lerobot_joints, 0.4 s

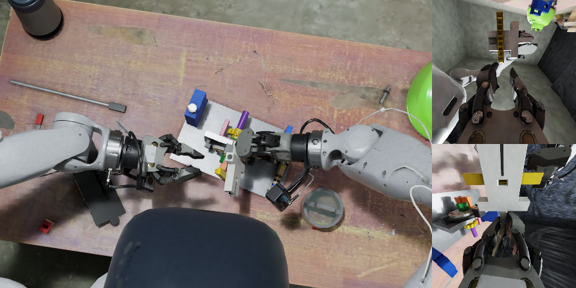R joints 15 -58 -63 -90 -88 35 -36, 353 -40 205, -6 94 -35, 17 35 92, 12. L joints 22 -32 13 -104 -140 32 -26, 297 38 266, -1 -99 -16, 99 2 -17, 22. Camera 181 -15 1303, 15 2 -99, 15 -99 0
{"right_j1.pos": 15.3, "right_j2.pos": -58.0, "right_j3.pos": -63.1, "right_j4.pos": -90.3, "right_j5.pos": -87.8, "right_j6.pos": 34.6, "right_j7.pos": -35.6, "right_grip.pos": 10, "left_j1.pos": 21.7, "left_j2.pos": -31.7, "left_j3.pos": 13.1, "left_j4.pos": -103.8, "left_j5.pos": -139.6, "left_j6.pos": 32.2, "left_j7.pos": -26.3, "left_grip.pos": 18}

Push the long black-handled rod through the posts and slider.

{"right_j1.pos": 18.8, "right_j2.pos": -59.5, "right_j3.pos": -64.0, "right_j4.pos": -91.6, "right_j5.pos": -87.5, "right_j6.pos": 28.9, "right_j7.pos": -33.4, "right_grip.pos": 0, "left_j1.pos": 21.0, "left_j2.pos": -31.3, "left_j3.pos": 12.9, "left_j4.pos": -103.3, "left_j5.pos": -134.2, "left_j6.pos": 31.5, "left_j7.pos": -27.1, "left_grip.pos": 30}
